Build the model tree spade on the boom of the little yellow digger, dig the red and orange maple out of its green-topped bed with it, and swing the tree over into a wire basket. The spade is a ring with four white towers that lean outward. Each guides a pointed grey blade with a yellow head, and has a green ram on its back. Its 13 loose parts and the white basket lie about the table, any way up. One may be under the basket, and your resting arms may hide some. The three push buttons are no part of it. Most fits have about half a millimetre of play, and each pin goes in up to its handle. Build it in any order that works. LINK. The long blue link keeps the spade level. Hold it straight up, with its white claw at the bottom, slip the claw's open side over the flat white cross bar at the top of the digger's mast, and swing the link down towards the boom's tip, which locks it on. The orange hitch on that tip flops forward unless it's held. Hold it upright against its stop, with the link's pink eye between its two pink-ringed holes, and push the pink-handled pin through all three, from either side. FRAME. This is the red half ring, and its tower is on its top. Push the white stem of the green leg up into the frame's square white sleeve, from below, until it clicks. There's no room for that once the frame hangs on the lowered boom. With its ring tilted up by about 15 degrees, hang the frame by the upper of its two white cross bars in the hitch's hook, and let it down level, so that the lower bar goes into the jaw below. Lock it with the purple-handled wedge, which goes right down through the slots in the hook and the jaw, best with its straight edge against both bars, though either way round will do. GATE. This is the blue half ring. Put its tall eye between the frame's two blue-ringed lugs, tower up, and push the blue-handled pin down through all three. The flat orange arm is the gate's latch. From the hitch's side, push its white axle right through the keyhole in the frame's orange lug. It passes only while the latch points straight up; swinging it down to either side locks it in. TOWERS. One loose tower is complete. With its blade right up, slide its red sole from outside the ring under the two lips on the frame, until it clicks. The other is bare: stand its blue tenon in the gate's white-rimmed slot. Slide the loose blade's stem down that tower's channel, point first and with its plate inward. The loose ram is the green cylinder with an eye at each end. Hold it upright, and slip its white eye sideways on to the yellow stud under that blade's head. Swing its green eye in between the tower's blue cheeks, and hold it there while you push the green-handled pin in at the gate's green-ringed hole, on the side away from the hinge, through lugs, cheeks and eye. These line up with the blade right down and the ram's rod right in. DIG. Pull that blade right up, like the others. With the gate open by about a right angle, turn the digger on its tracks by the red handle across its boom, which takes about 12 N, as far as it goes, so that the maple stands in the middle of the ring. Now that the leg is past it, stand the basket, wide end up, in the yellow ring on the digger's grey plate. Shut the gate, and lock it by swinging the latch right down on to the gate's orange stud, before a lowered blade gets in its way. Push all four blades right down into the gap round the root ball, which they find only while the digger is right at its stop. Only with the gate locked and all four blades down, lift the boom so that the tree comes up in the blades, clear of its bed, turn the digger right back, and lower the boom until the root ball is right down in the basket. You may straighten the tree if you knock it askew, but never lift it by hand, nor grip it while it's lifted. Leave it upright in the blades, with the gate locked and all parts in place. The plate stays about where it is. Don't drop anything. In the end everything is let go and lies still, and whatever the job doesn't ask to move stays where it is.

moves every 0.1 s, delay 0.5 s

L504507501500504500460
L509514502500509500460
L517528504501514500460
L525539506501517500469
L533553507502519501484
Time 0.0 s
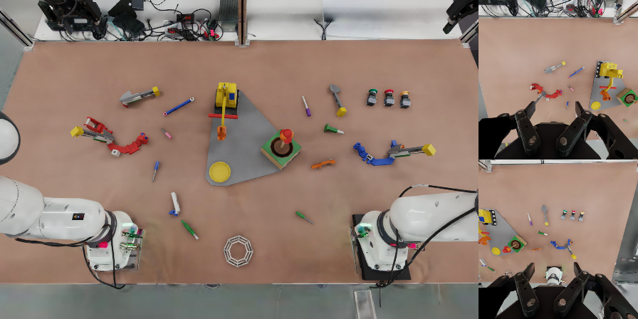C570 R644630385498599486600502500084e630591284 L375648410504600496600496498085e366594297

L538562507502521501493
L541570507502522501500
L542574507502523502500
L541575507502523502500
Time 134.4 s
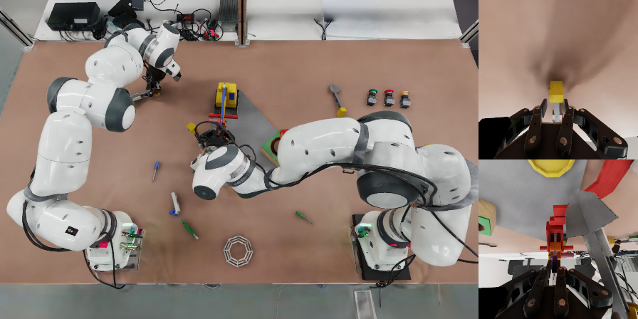C570 R474721366508551586400500509013e569623295 L383756433451584479540500408038e393644344

R500501499
hold
hold
hold
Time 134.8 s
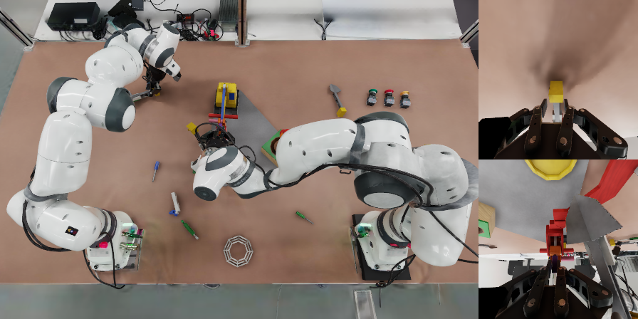C570 R474723366508551586400500509013e568624295 L383756433451584479540500408038e393644344

hold
hold
hold
R501504499
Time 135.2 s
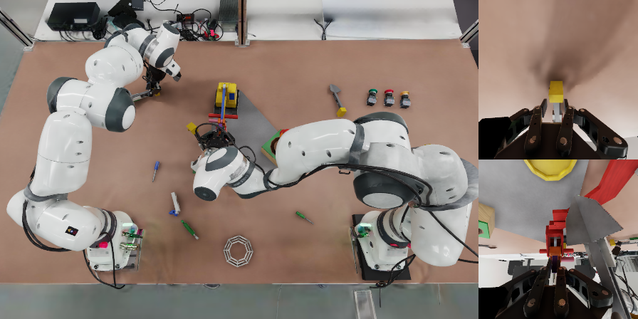C570 R474723366508550586400500509013e568624295 L383756433451584479540500408038e393644344

R501507499499500500490
R502510498
R502513498498500500490
R502515498
R503518497
R503518497
R503518497
R503518497
R503518497497500499490
R503518497497500499490
R503518497497500499490
R503518497497500499490
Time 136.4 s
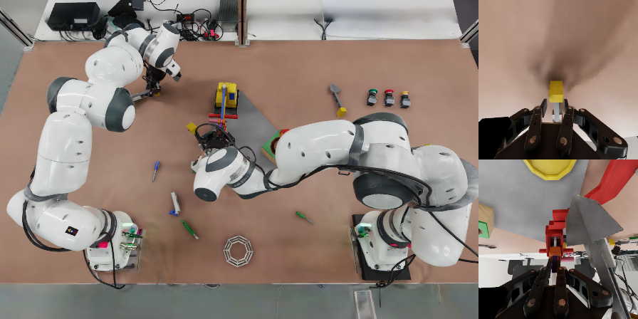C570 R474723366508550586400500509013e568624295 L383756432451584479540500408038e393644344

R503518497497500499490
R502513498
R501508499499500500490
R501504499
R500500500
hold
hold
R500500500500500500514
R500500500500500500512
R500500500500500500512
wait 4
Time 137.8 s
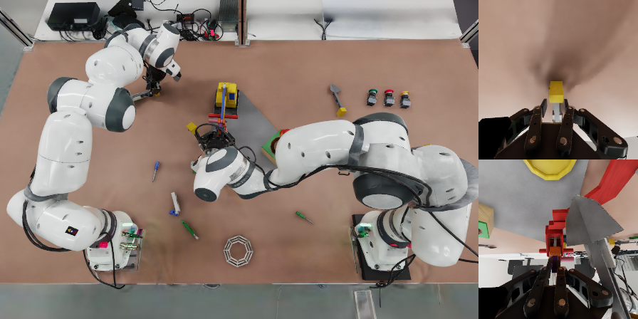C570 R474723366508550587400500509016e568624295 L383756433451584479540500408038e393644344

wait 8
L500500499500500500463
L500500499500500500463
L500500499500500500464
L500500499500500500480
L500500500500500500485
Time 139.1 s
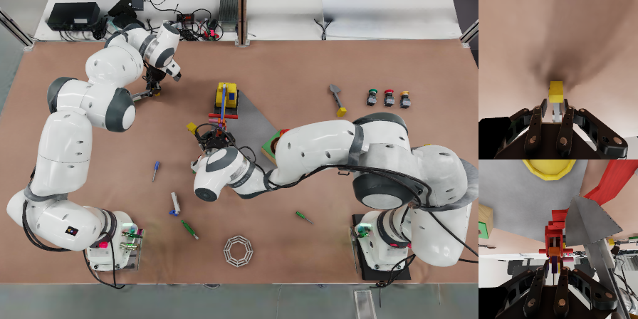C570 R474723366508550586400499509025e568624295 L383756432451584479540500408038e393644344

L500500500500500500485
L500500500500500500485
hold
hold
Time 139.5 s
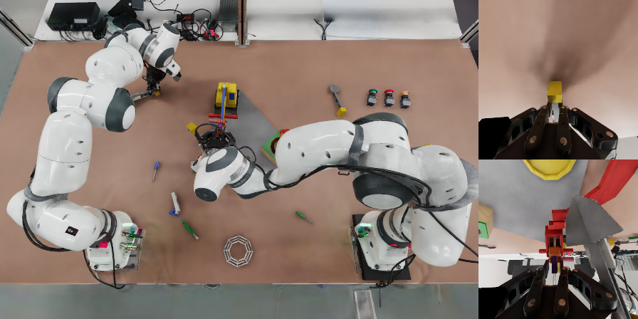C570 R474723367508549587400500509025e568624295 L383756432451584479540500408016e393644344

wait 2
R500496492
R499492485
R500487477
R501483472
R512483476497505502531
R523485482495509503531
R541489493492517505531
R554492502489523508518
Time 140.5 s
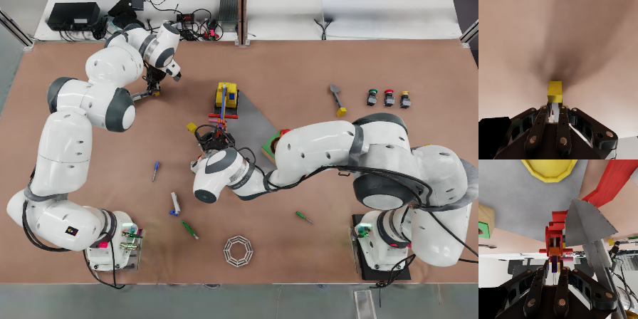C570 R473723365508549587400500509025e568624294 L383756432451584479540500408016e393644344

R565493505486531511507
R571493506484536514500
R570490503483540516500
R566487499483543516500
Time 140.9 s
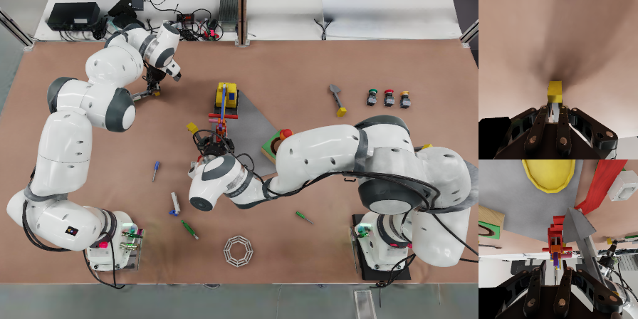C570 R475718358513552585401499516049e569621292 L383756432451584479540500408016e393644344

R558485495483544516500
R551484493484545516500
R541482493484545517500
R534480494484546516500
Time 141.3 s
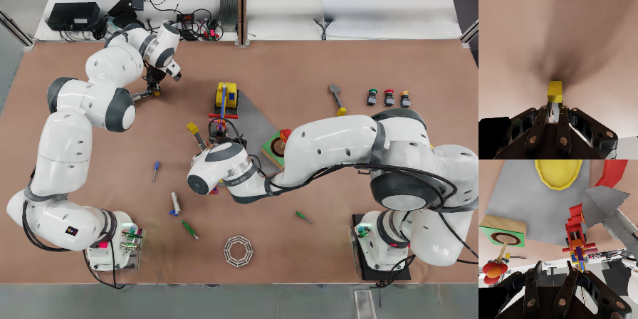C570 R491717359530564571410494544056e574617294 L383756432451584479540500408016e393644344

R526478495484547516500
R521476497484547516500
R515475499484547515500
R512474501484547515500
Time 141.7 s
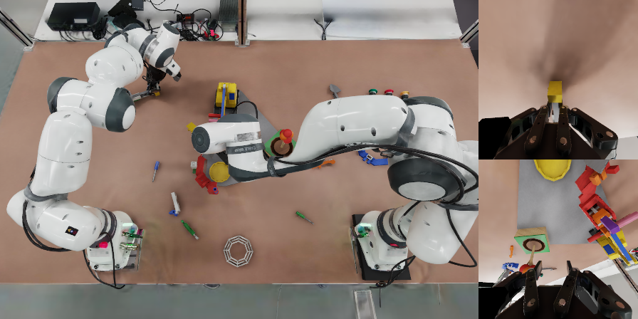C570 R510713358546581537444494583056e583611297 L383756432451584479540500408016e393644344

R507471504483547515500
R503469506483547514500
R499466509482547514500
R496465512482546514500
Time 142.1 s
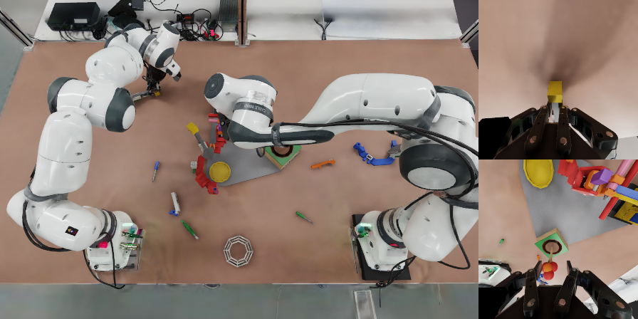C570 R518707356542591501488505599056e589608301 L383756432451584479540500408016e393644344

R492463516481546514500
R490461519481546514500
R487458524479545515500
R485456527479544515500
